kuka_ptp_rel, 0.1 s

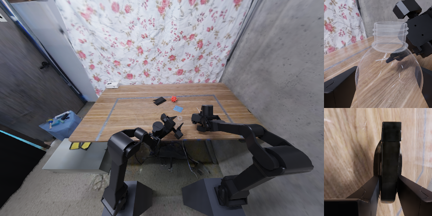R joints 3 99 47 12 16 -77, 441 -275 66, 75 -23 -62, 59 -19 78, 15. L joints -35 121 43 78 17 11, 377 -79 113, 61 -79 0, -78 -59 -20, 55. Camera 8 37 621, 70 -1 -72, -3 -100 -2

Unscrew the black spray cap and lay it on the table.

R: PTP_REL {A1 0.00, A2 0.82, A3 -0.50, A4 1.35, A5 0.00, A6 0.00}
R: GRIP(0.0)
L: PTP_REL {A1 0.11, A2 -0.27, A3 0.01, A4 -0.26, A5 0.10, A6 0.00}
L: GRIP(15.0)
